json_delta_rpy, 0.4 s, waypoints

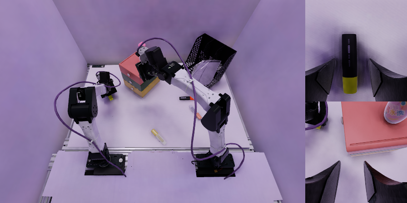R 414 86 271, 62 57 -53, 67 -74 0, 42. L 467 363 18, 57 31 -76, 49 -87 1, 60. Camera -127 20 854, 52 2 -85, 0 -100 -2

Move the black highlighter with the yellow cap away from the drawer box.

{"right": {"position": {"x": 0.2, "y": 0.1, "z": 0.0}, "rotation": {"roll": 0.1, "pitch": 0.0, "yaw": -0.1}, "grip": 0.52}, "left": {"position": {"x": -1.6, "y": 3.6, "z": -15.6}, "rotation": {"roll": -0.4, "pitch": 1.3, "yaw": -0.5}, "grip": 0.23}}
